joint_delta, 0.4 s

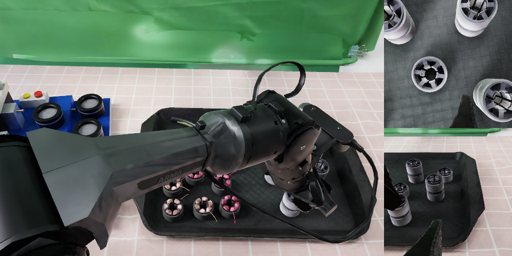R joints 0 -3 2 4 22 -3, 174 -293 138, 95 2 -31, 3 -100 0, 100. L joints -56 125 -103 0 45 0, 303 -152 78, 25 -37 -90, -83 -56 0, 51. Camera 17 28 521, 68 -2 -73, 0 -100 2

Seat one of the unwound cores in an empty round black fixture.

L495502497504499499499
